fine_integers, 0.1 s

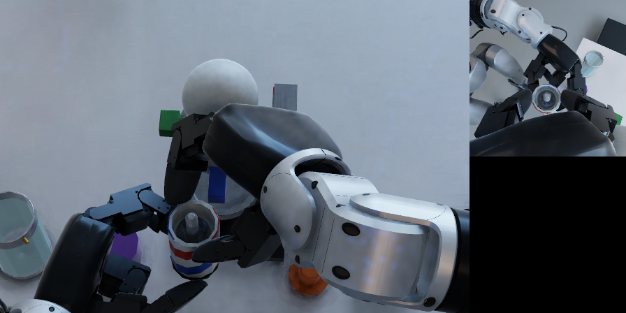R 279 32 229, -25 54 -81, 90 44 2, 36, tips -15 53 128, -16 98 125, -50 35 57. L 277 36 159, 11 -98 -16, 99 11 -1, 34, tips 7 59 126, 9 102 133, 44 38 56. Camera 4 -1 863, 46 1 -89, 2 -100 0
27883,3234,22882,-13553,-21902,-4654,3560,-1486,5341,12759,-1576,9786,12475,-5030,3550,5677,27709,3622,15890,12301,13880,-10656,3428,673,5880,12617,899,10184,13311,4386,3782,5611

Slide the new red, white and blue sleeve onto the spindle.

27764,3235,22594,-13470,-21940,-4595,0,-1486,5344,12758,-1582,9805,12478,-5030,3550,5673,27620,3623,15848,12302,13913,-10668,0,679,5861,12620,907,10216,13318,4386,3782,5606
